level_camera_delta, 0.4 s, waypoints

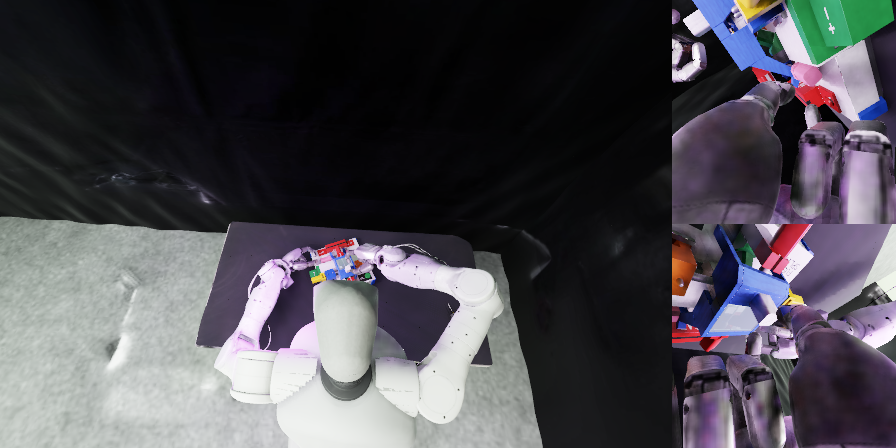R 90 1172 537, -48 87 -14, 25 -1 -97, 29, tips -39 -76 199, -36 -110 197, -18 -75 99, 1 -78 91, 19 -87 80. L -60 1246 606, 88 47 9, -26 32 91, 21, tips -42 81 195, -40 109 195, -17 75 101, 3 76 93, 21 82 84. Camera 1324, 2 85 53, 100 -2 0

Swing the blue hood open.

R499499499500500500499t500499500i500501500 L500500500500500500502i500499500
